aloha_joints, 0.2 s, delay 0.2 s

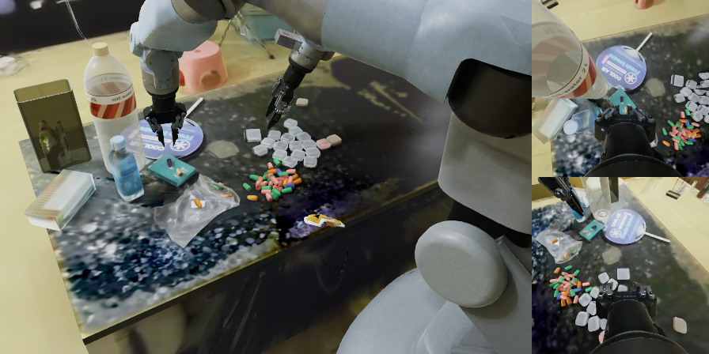R joints 30 65 -101 64 95 -24 -13, 639 -103 60, 28 33 -90, 76 -65 -1, 61. L joints -38 -77 120 -48 -123 40 14, 689 185 100, 22 -11 -97, -49 -87 -1, 21. Camera -129 682 762, 54 -55 -64, -71 -71 1
[-0.664, -1.338, 2.096, -0.846, -2.152, 0.693, 0.252, 0.20, 0.531, 1.141, -1.771, 1.125, 1.652, -0.423, -0.236, 0.59]

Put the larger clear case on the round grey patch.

[-0.830, -1.244, 2.135, -1.137, -2.213, 0.631, 0.154, 0.21, 0.472, 1.210, -1.767, 1.000, 1.651, -0.412, -0.273, 0.59]
